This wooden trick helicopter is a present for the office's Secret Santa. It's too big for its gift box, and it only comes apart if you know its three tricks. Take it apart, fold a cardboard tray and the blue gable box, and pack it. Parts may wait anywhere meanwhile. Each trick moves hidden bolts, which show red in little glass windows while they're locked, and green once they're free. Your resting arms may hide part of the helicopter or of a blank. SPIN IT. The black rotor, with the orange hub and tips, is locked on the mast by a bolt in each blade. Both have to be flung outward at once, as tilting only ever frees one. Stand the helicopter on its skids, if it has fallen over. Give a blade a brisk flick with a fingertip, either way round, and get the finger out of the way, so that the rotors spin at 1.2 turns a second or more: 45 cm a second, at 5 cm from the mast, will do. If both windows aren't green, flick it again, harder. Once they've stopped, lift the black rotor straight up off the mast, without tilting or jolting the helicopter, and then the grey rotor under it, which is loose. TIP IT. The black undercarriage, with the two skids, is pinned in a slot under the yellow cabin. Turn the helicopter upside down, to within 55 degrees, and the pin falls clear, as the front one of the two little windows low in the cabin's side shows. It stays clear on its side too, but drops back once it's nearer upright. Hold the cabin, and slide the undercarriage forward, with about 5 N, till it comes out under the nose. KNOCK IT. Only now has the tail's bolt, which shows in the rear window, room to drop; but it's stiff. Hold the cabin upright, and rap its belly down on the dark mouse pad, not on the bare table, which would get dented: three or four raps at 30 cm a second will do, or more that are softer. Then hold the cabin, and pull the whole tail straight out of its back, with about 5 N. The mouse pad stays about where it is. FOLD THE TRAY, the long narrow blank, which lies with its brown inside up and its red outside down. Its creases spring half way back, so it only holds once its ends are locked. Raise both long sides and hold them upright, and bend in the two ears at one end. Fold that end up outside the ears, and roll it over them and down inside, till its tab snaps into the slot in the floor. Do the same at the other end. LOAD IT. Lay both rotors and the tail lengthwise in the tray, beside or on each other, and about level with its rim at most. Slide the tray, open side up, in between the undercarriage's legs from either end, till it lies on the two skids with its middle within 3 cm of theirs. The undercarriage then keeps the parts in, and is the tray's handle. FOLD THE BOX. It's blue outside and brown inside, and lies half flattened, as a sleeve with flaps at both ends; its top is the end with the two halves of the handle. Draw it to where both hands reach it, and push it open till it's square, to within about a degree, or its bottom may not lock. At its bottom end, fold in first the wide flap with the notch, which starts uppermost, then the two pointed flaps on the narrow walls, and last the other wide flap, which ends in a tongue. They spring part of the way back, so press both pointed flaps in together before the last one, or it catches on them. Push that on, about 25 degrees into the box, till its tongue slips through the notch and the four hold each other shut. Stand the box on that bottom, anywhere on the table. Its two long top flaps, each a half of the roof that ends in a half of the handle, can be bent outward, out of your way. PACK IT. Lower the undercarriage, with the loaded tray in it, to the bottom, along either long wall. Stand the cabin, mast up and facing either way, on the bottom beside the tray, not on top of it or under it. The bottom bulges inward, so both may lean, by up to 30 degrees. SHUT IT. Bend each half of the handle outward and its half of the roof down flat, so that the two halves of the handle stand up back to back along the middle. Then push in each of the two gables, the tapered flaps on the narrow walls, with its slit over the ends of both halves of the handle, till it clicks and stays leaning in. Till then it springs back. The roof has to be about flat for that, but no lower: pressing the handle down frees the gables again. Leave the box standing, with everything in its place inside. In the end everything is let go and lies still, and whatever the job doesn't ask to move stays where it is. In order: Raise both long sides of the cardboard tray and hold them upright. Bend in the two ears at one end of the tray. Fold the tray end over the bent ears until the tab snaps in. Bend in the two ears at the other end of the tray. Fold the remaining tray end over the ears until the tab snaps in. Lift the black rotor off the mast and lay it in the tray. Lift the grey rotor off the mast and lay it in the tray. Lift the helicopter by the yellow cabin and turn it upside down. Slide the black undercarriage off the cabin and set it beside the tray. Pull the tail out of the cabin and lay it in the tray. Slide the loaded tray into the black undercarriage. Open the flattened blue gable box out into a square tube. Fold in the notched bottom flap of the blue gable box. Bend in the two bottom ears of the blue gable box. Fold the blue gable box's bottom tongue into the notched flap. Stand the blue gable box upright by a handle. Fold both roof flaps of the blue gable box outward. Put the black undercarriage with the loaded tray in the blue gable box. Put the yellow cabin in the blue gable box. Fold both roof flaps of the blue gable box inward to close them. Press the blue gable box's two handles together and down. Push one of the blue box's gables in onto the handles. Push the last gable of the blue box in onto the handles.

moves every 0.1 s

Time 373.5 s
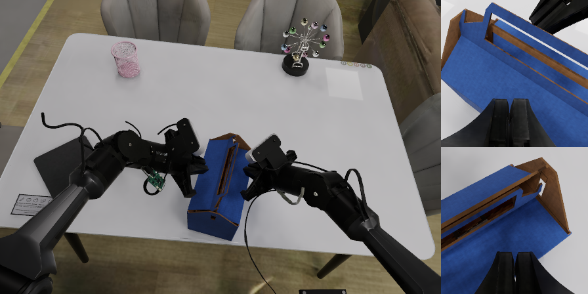C559 R530659333454573551574499567000 L501654331568569523533499406000

R529465464503499504500 L482459498501502498500
R531471454502499503500 L487460498501502498500
R532477451 L489463497501502498500
R526482457 L493477497
